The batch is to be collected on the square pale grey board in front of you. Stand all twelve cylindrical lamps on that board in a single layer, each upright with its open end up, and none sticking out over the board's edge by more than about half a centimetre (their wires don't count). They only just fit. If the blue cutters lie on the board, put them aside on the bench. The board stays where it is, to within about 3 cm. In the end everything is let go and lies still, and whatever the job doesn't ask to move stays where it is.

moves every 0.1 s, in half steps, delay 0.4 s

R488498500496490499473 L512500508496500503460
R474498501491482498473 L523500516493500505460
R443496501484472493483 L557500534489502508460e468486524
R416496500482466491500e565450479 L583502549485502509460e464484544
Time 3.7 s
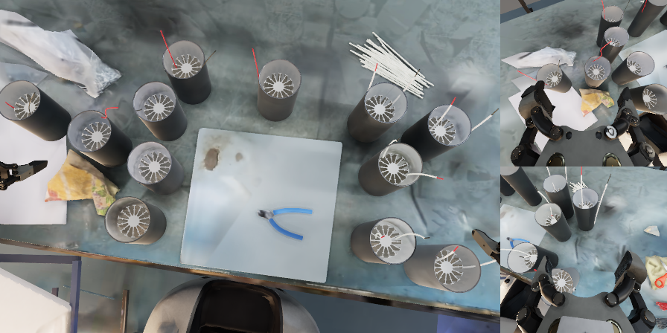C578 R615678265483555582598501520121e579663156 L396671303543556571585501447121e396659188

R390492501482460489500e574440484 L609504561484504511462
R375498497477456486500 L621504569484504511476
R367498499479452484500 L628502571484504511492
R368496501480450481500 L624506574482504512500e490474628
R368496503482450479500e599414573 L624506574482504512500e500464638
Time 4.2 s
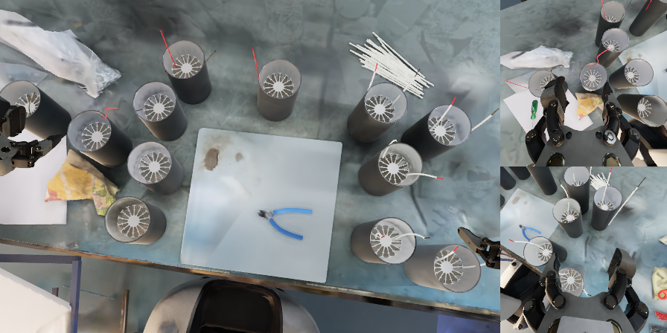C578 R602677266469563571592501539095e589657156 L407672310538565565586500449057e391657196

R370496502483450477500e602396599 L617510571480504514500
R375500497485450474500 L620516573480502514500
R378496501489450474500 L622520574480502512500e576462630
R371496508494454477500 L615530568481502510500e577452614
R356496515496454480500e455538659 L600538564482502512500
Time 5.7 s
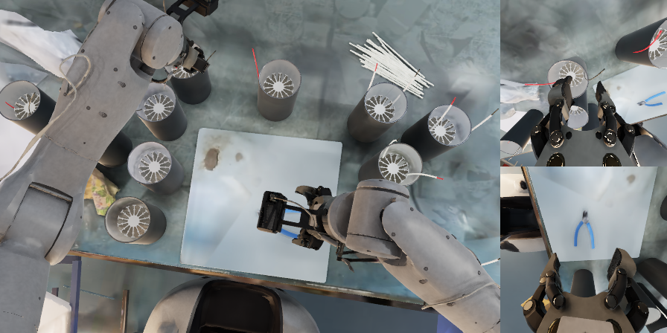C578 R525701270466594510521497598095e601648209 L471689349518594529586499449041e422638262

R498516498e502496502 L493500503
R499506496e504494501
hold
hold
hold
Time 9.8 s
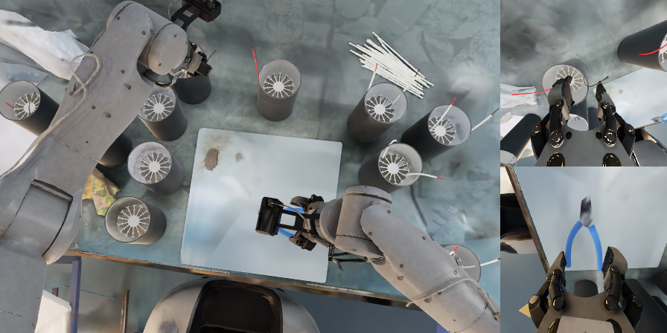C578 R525712268467594508522500598071e600649207 L472696350519594530586499449041e421638262

R566440514502524498490 L502504498500500500484e493492503
R574454514502530498490 L502502498500500500485e493492505
R588474514502538498490 L502494498500502500485
R594486515502540498490e544444445 L504488497500502502485
R600498512500544498490e540444442 L504470497
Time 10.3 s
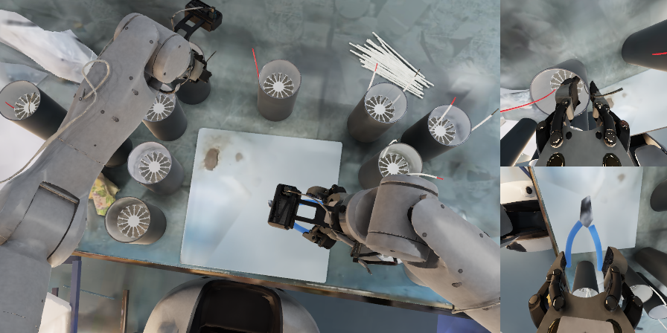C578 R530686269466593511529499596071e608638209 L472702349518594529586499449016e423639261

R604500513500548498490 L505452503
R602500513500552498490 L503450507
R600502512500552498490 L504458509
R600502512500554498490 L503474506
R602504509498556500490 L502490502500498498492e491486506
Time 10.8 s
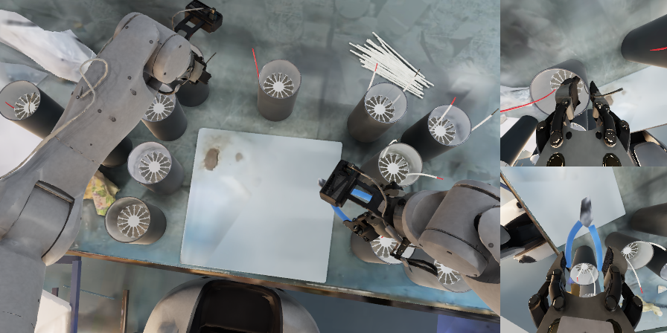C578 R552680272473593523560498580071e617626198 L472700348517594528586500448016e421638262

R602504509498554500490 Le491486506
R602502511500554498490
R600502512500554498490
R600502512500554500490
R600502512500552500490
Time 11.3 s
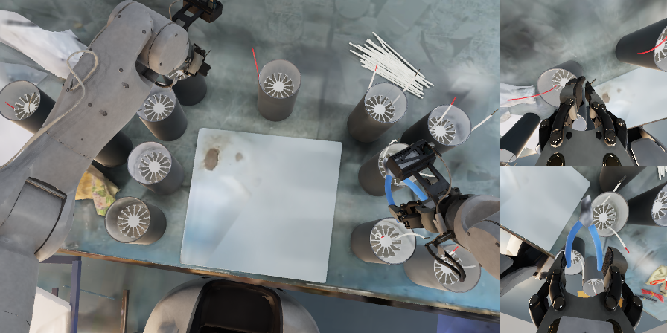C578 R576680275486594532590499543071e621618187 L473693349519594529586499449000e419635263

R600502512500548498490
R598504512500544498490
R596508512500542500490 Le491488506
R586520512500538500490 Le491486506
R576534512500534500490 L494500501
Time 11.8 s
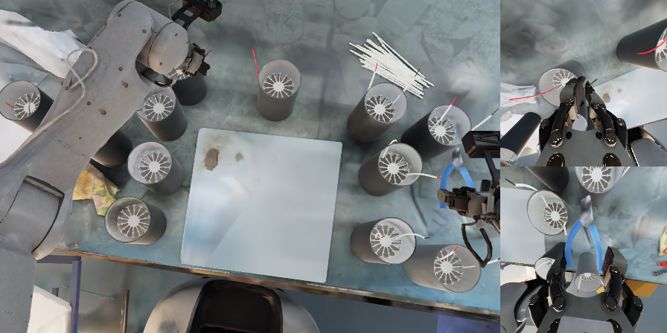C578 R600680277503594535600498497071e622613183 L472693349518594529586499449000e419634264

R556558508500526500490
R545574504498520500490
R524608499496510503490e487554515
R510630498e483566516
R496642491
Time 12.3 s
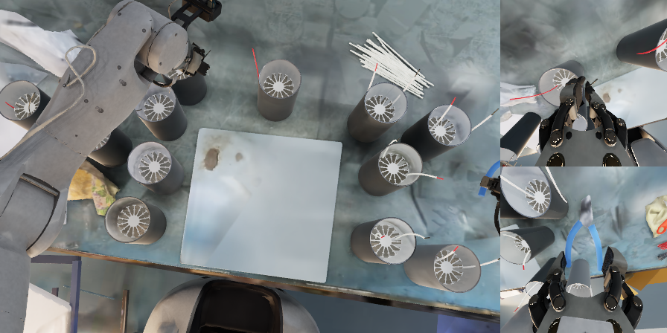C578 R621685280515593533593497464071e621616184 L472693349518594529586499449000e417633264

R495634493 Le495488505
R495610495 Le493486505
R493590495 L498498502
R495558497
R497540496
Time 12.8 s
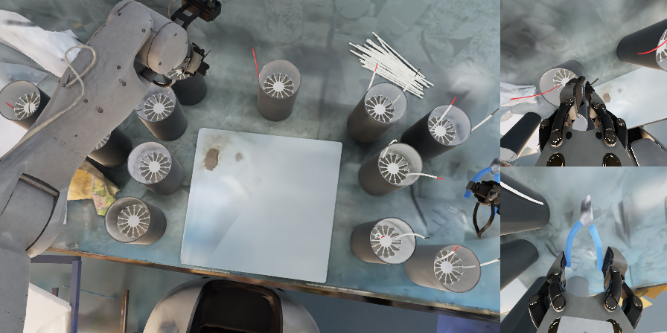C578 R627711281517593531591498458071e618627188 L472694349519594529586499449000e417632264

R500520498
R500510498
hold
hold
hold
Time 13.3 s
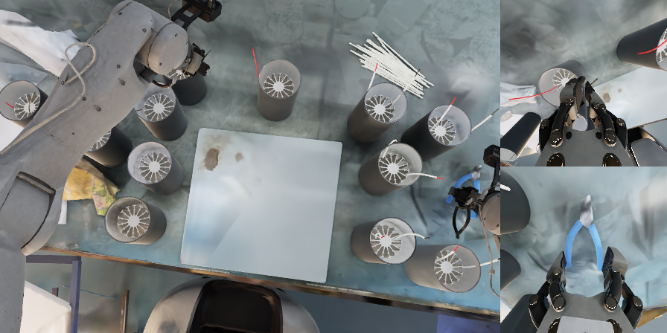C578 R626727280516594530590498457071e614635191 L472694349518594529586499449000e416631265

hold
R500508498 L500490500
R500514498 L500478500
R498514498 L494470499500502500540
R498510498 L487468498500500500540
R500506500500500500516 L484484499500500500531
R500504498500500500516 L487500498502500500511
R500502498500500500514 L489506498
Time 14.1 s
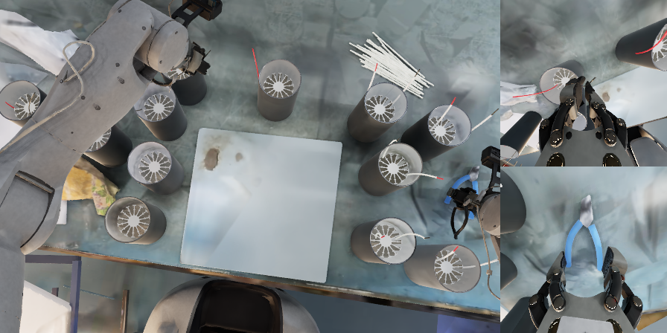C578 R626729280516594530591498458071e614636192 L472691349518594529586499449004e416630265

L495504497e490492502
R500486498 Le493488503
R500472498
R502436500
R502406500
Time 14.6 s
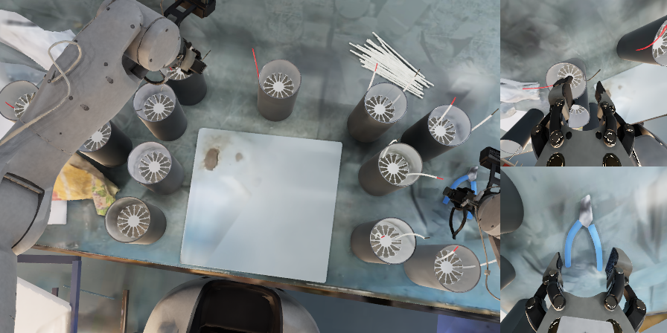C578 R626730280516594531591498458085e614636192 L470689348518594529586499449039e413630265

R505372505
R507360505
R507356507
R507358505 Le495486505
R492378514504492497460 Le495484505
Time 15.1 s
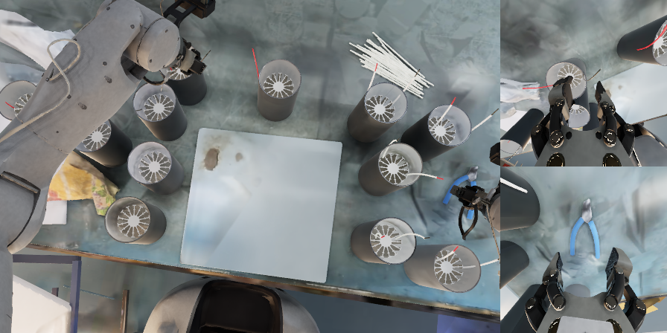C578 R625717279516594530591498458085e617630189 L469689348518594529586500449039e412628265

R478396523504486497460e503492504 L496498501
R441426544502480500467e492524534
R411446566502478502486
R383472579503472504495
R376482587503470504500
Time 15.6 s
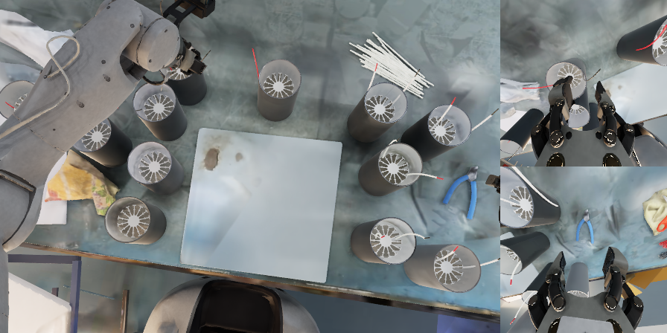C578 R625685281516594530592497461064e620619187 L470689348518594529586499449039e411627266

R376494585500468502500
R376496587502466502500
R378506584500466502500e455506594 Le499488504
R379514580500468502500e451500593 Le497486505
R390522576500468500500
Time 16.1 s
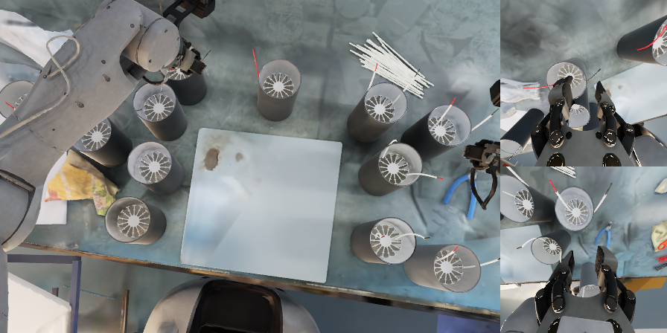C578 R603677297509594533598497482040e615627202 L469689348518594530586500449039e411626266

R395532571500470502500
R417540557500474502500
R433538543500476500500
R459528528500480500500e475490531
R473518517500484500500e488484521
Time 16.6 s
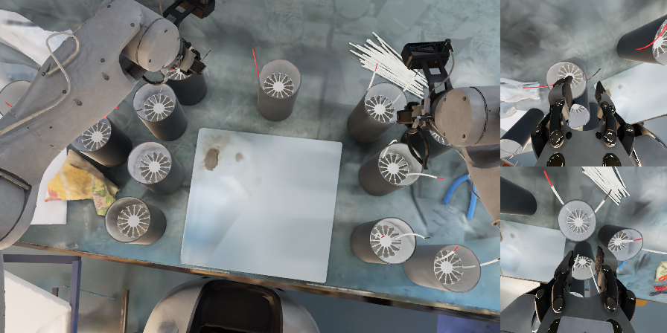C578 R575681317499594535599498510040e604631223 L469689348518594529586500449039e411625266

R496506509500492498500
hold
hold
hold
hold
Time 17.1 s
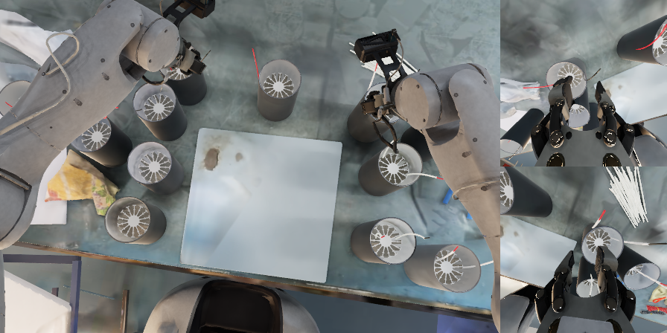C578 R563688325492594534596498528040e596631232 L469689348518594529586500449039e411625266

L500518502
L500536502
L497558496
L499566496
L499556496498500500488
L499540496498500500488
L498520498498500500465
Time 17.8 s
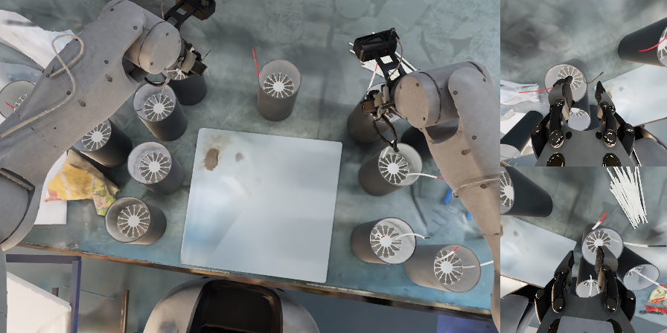C578 R563688325492594534596498529040e595631232 L470693349519594530586500449039e412626266

L500508498498500502471
L502504498500500500484
L502504498500500500485
L500496498500502500485
L500488498500500500485
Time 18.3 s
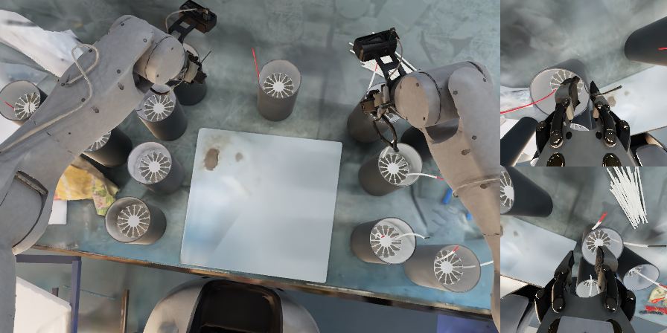C578 R563688325492594534596498529040e595631232 L469702349518594529586499449016e414629265

L502470498
L503454504
L506452509
L504458509
L503476504
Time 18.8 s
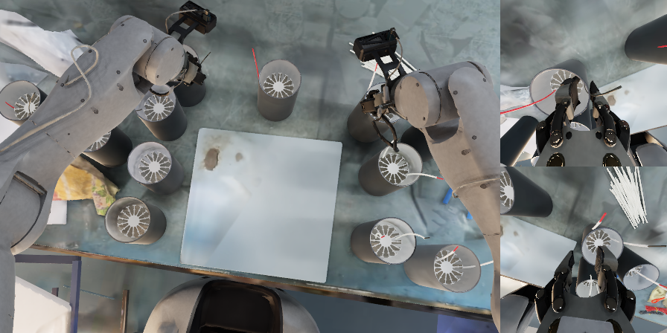C578 R563688325492594534596498529040e595631232 L469702347518594529586499449016e413629265

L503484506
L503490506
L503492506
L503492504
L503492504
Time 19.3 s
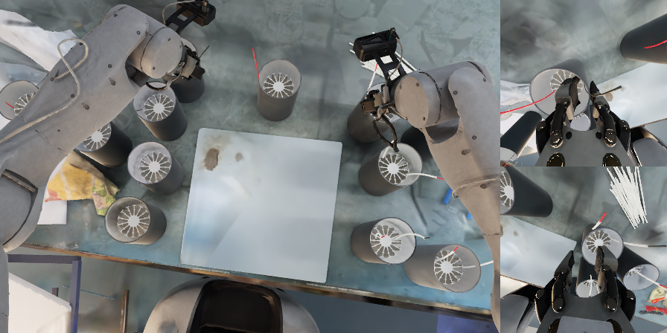C578 R563688325492594534596498529040e595631232 L469695348518594529586499449016e412627266

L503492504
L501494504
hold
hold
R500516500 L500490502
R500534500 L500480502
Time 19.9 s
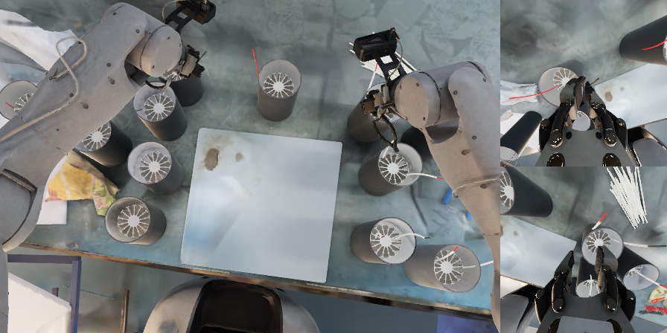C578 R563688325492594534596498529040e595631232 L469694348518594529586499449000e412626266

R500556498 L496476499500502500540
R499566496 L491480498500502500540
R499554494498500500487 L487492496500500500531
R501540496498500500487 L489500496500500500511
R502520498500500500465 L493520495
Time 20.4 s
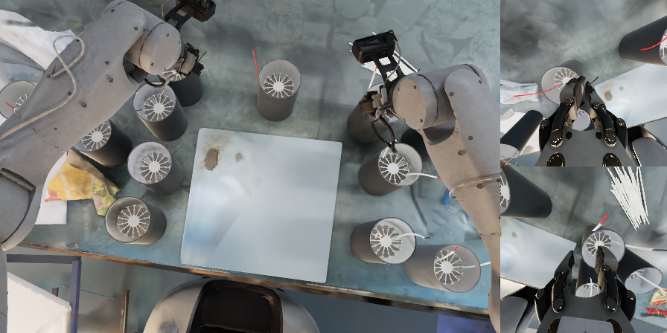C578 R563691326492593535596498529040e595632232 L469692348518594529586499449004e411626266

R502510498500500498471 L498536498
R500504498500500498484 L500552498
R500504498500500500485 L499560496
R500504498500500500485 L499550494498500500488
R500504498 L497538496498500500488
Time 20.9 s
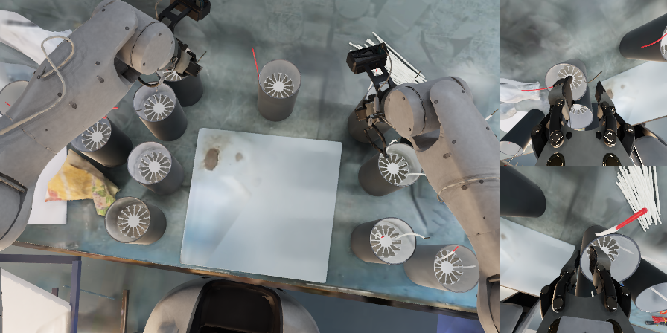C578 R563701326491594534596498529016e593635232 L467691348519594530586500448039e409626265

R500504498 L500518498498500500465
R500504498 L499510496498500502471
R500504498 L502504498500502502484
R500504498 L502504498500502500485
R500504498 L500504498500500500485
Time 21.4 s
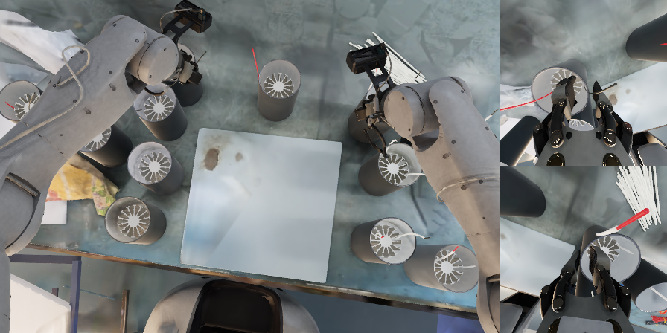C578 R563701326492594534596498529016e593635232 L467701348519594529586499448023e411629264

R500504498 L500504498500500500485
R500504498 L500504498
R500504498 L500504498
R500504498 L502504498
R500504498 L502504498
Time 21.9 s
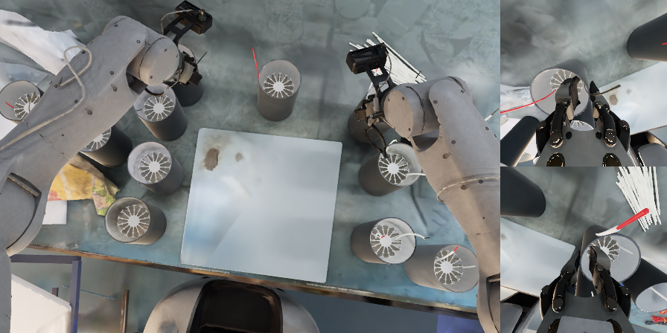C578 R563701326492594534596498529016e593635232 L467702348519594529586499448016e412629264

R500504498 L500504498
R500504498 L500504498
R500504498 L500504498
R500502498 L502502498
R500500498 L502500498
R500496498 L500496498
R500492498 L500492498
R502488500 L502488500
R502484502 L502484502
R503484504 L503484504
R501486506 L503488506
R501488506 L503490506
R501488506 L503490506
R501488506 L503490506
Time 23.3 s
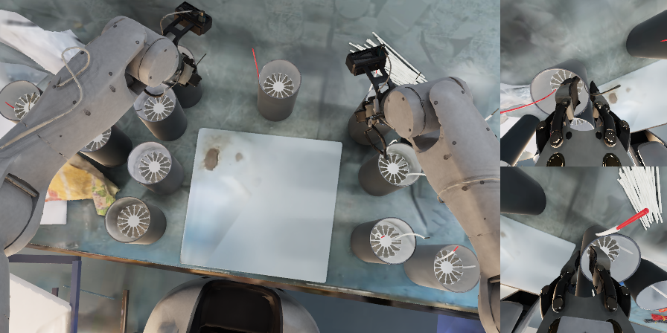C578 R563700324492594533596498529016e593635232 L467701347518594529585499448016e411629264

R501488508 L503492506
R501490508 L503494504
R501492506 L500496502
R501494504
R501494504
R501494504 L500484502
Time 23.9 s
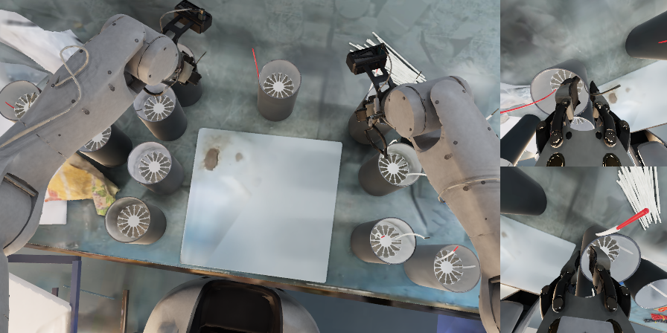C578 R563699325492594533596498529016e593634232 L467700347518594529585499448016e411629264

R501494504 L500472502
R501494504 L513460502500504500490
R500496502 L524458499500506500490
L553464488502518500490
L574474474502530500490
L585488435500540500490
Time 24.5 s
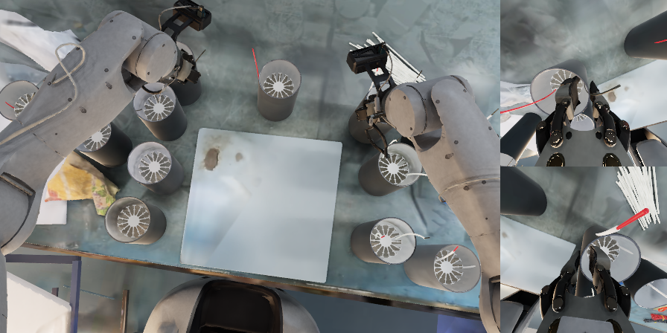C578 R563699325492594534596498529016e593634232 L467697347518594528585499448016e411628265

L584496407500544500490
L573504382500548500490
L563506372500548500490
L557512381500542502490
L561518391500536500490
